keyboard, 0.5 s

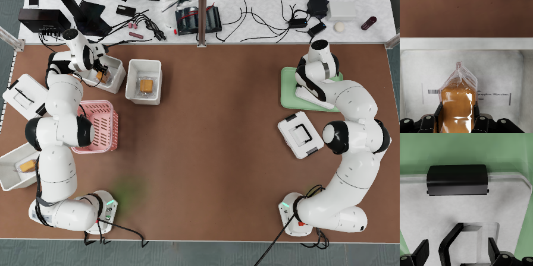R 680 1246 536, 37 92 -15, 40 -1 92, 77. L -572 1233 608, -1 100 -2, 94 0 -35, 39. Camera 1302, 0 98 19, 100 0 0

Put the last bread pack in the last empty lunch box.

-
